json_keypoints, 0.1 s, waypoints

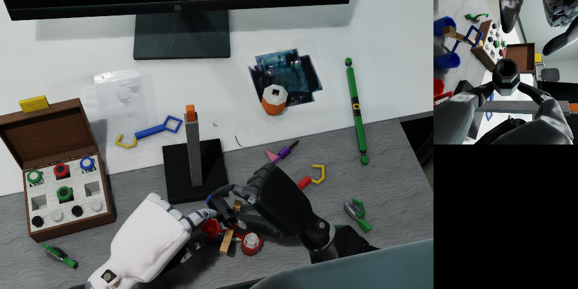R 368 25 192, 41 86 -32, 37 17 91, 25, tips 3 88 173, 5 137 185, -7 91 119, -27 92 121, -46 95 119. L 322 48 227, 20 -77 -60, 39 -50 77, 35, tips 14 101 164, 16 159 170, 22 103 108, 41 105 108, 58 110 104. Camera 107 80 868, 47 -10 -88, -20 -98 0
{"right": {"points": [319.3, -78.1, 230.0, 359.6, 20.9, 171.0, 376.4, 28.3, 212.1], "thumb": [3.0, 88.1, 172.9], "index": [4.9, 137.5, 184.9], "middle": [-7.4, 90.9, 119.2], "ring": [-27.5, 92.1, 121.2], "little": [-45.8, 95.0, 119.3]}, "left": {"points": [297.2, 141.0, 299.2, 332.1, 34.6, 248.0, 310.9, 62.3, 205.6], "thumb": [13.7, 100.6, 164.4], "index": [16.0, 159.3, 170.4], "middle": [21.7, 102.7, 107.9], "ring": [41.2, 105.1, 108.2], "little": [57.9, 109.7, 104.5]}}

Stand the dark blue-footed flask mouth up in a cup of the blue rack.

{"right": {"points": [312.7, -68.1, 233.9, 363.9, 25.4, 176.3, 374.3, 33.0, 208.0], "thumb": [3.0, 87.1, 173.2], "index": [4.9, 137.6, 184.9]}, "left": {"points": [296.8, 140.9, 299.0, 332.7, 35.3, 247.1, 311.2, 62.5, 205.3], "thumb": [13.7, 100.8, 164.3], "index": [16.0, 158.8, 170.4]}}
